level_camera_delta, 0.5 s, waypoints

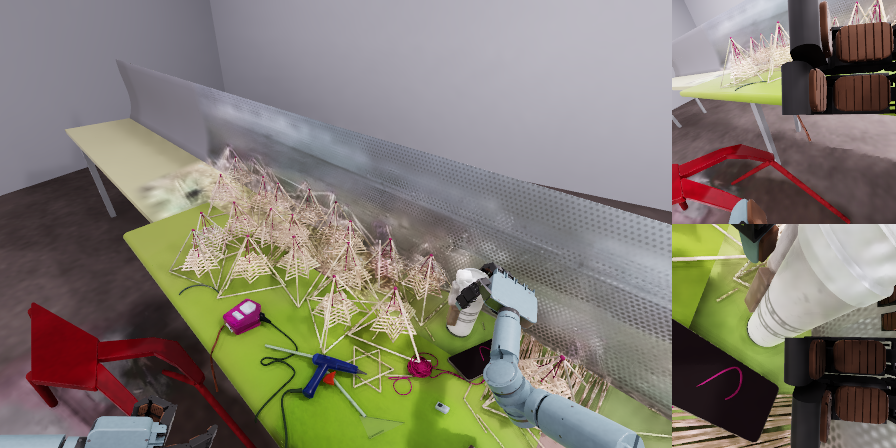R 369 615 588, -36 89 29, -78 -11 -62, 119, tips -76 -51 121, -112 -184 108, -90 -200 102, -14 -82 63, 5 -92 53. L -360 713 312, -31 47 83, 95 7 32, 147, tips -81 47 121, -118 210 87, -92 222 82, -12 82 61, 8 92 52. Base. Camera 740, 1 55 83, 100 -1 0

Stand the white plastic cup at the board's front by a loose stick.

R500503508500501501444t505490494i518531510m524546514r500500500l500500500 L500500500500500500501t500500500m500500500r500500500l500500500 B500500500
